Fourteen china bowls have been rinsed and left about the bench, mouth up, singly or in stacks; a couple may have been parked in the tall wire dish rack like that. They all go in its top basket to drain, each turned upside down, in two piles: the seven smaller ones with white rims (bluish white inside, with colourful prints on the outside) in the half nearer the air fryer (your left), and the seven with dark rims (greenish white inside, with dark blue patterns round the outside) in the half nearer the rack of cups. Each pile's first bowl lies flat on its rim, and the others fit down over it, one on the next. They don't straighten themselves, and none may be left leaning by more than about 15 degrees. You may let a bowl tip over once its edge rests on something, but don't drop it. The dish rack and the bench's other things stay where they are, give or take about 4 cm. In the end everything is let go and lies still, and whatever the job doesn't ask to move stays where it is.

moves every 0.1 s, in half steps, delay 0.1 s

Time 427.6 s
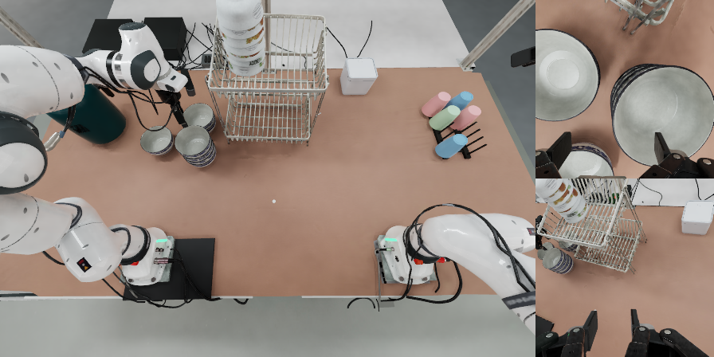C569 R604566328459583537590530532040e637584212 L408685387502599485539485409089e382568290

L520500506498508490500
L520500506498508492500
L516500508500506494500
L510500508
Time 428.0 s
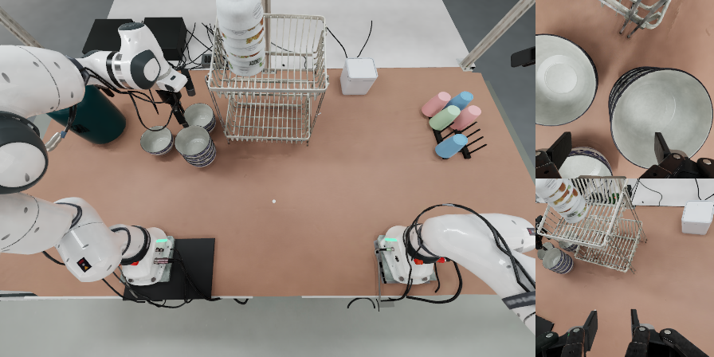C569 R604566328459583537590530532040e637584212 L409686387505599485537484408089e383568290

L506500506
hold
hold
hold
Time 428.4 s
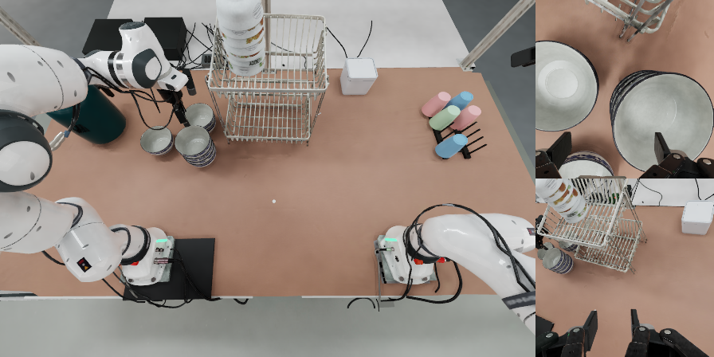C569 R604566328459583537590530532040e637584212 L410686388506599485536484408089e384568291

L500498496
L500498496
L502498496
L502498496
L502498496
L502498496
L500498496
L500498496
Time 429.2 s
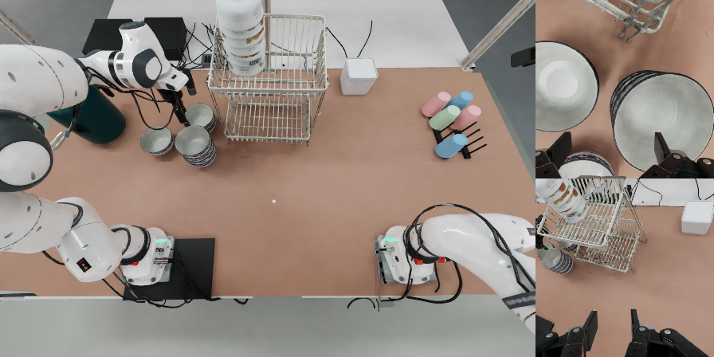C569 R604566328459583537590530532040e637584212 L410686388506599485535484408089e384568291

L498498496
L498498496
L500498496
L500498496
L500498496
L498510494498500500460
L496520492498500500460
L496534490500500500460
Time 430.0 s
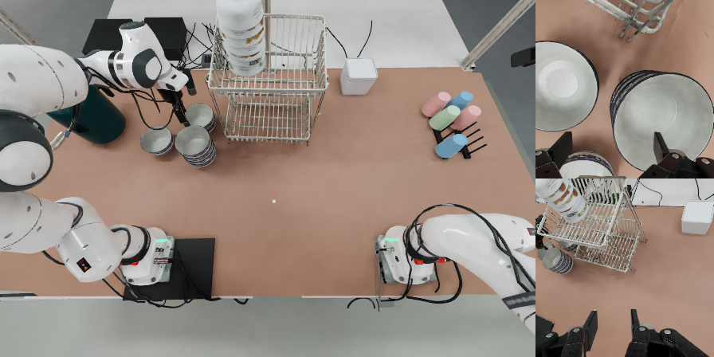C569 R604566328459583537590530532040e637584212 L410686388506599485535484408070e384568291

L496542492500500500469
L498544496502500500486
L500542502502500498492
L502538506
